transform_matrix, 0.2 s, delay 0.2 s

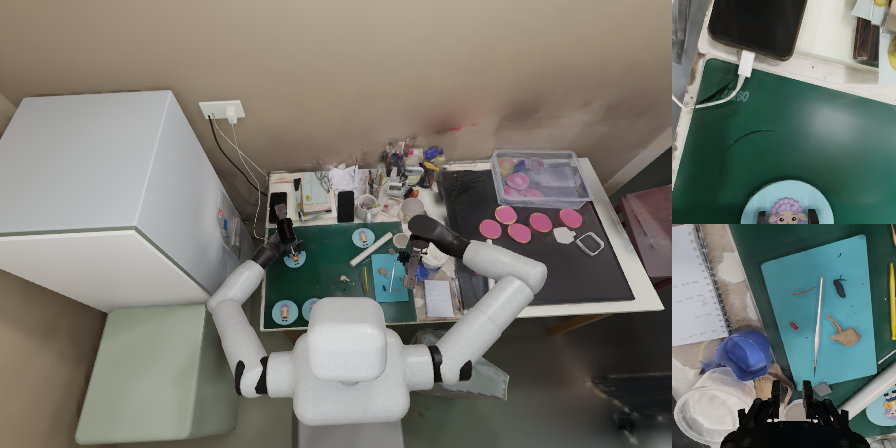R 396 -255 130, 1 1 -100, 28 96 1, 21. L 517 196 29, 14 3 -99, 26 -96 0, 41. Camera -90 19 1364, 48 -1 -88, -6 -100 -2
right matrix: -0.959 0.282 0.008 0.396 0.282 0.959 0.010 -0.255 -0.004 0.012 -1.000 0.130; gripper: 0.021
left matrix: 0.955 0.264 0.135 0.517 0.263 -0.964 0.032 0.196 0.139 0.005 -0.990 0.029; gripper: 0.041

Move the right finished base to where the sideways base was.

right matrix: -0.960 0.281 0.008 0.396 0.282 0.959 0.011 -0.255 -0.004 0.013 -1.000 0.131
left matrix: 0.954 0.265 0.139 0.518 0.263 -0.964 0.031 0.196 0.142 0.007 -0.990 0.039; gripper: 0.042
